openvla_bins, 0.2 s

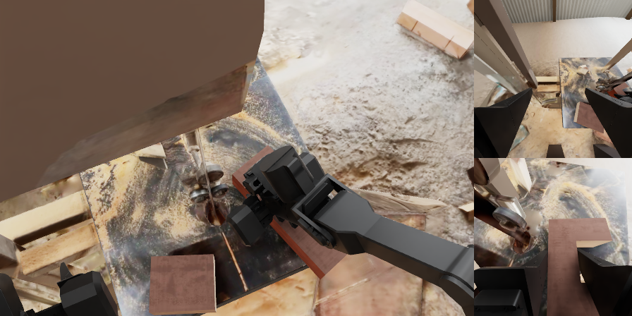R 40 61 821, -41 -10 90, 75 -60 28, 35. L -241 148 509, -32 -40 86, 92 -35 18, 86. Camera 816, 0 -41 -91

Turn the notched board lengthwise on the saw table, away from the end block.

145 106 138 128 138 152 0 128 128 128 128 128 128 255
